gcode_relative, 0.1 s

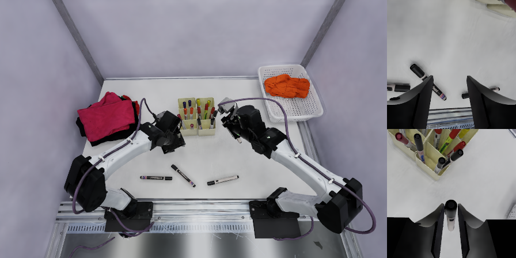R 299 -122 222, 73 39 -56, 62 -73 29, 17. L 249 98 125, 42 -18 -89, 31 -89 33, 47. Camera -160 16 970, 51 1 -86, 0 -100 -2

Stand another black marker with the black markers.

T1 G91 G1 X17.2 Y17.2 Z12.2 A3.4 B-0.6 C-0.4 S0.0
T2 G91 G1 X-8.5 Y5.6 Z-15.4 A0.1 B7.4 C4.7 S48.0
